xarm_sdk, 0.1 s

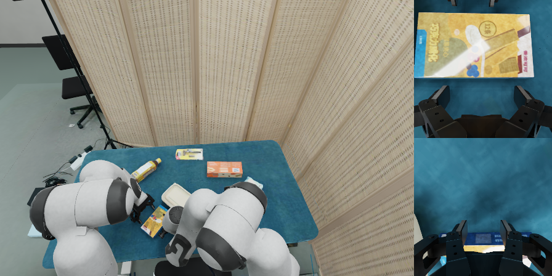R 297 137 30, 18 25 -95, -82 57 0, 45. L 367 258 21, -24 -29 -93, -81 58 3, 85. Camera -57 -27 1096, 68 -4 -73, -3 -100 3
right.set_servo_cartesian([297.5, 137.0, 30.1, -180.0, 17.9, -125.1])
right.set_gripper_position(447)
left.set_servo_cartesian([367.2, 258.1, 21.0, 177.9, -22.2, -124.6])
left.set_gripper_position(850)

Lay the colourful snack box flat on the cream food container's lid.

right.set_servo_cartesian([303.9, 147.8, 21.0, -180.0, 18.3, -125.1])
right.set_gripper_position(450)
left.set_servo_cartesian([372.1, 249.3, 11.4, 179.8, -22.2, -124.9])
